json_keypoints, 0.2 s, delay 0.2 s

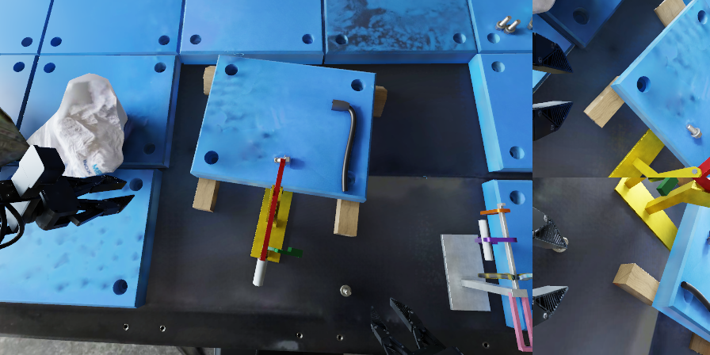R 27 -234 79, 60 27 -75, 39 -92 -2, 44. L 261 362 189, 31 -39 -87, -79 -61 0, 33. Camera 161 19 764, 24 4 -97, 4 -100 -4
{"right": {"points": [-45.3, -266.4, 168.9, 14.7, -204.6, 79.3, 39.4, -263.8, 78.0]}, "left": {"points": [224.4, 409.3, 293.3, 239.9, 345.9, 189.2, 282.2, 378.2, 189.4]}}

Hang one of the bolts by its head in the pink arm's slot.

{"right": {"points": [-72.8, -239.4, 111.4, -9.6, -171.3, 28.9, 19.5, -228.6, 28.9]}, "left": {"points": [224.4, 409.4, 293.2, 239.7, 345.7, 189.2, 282.4, 378.3, 189.4]}}
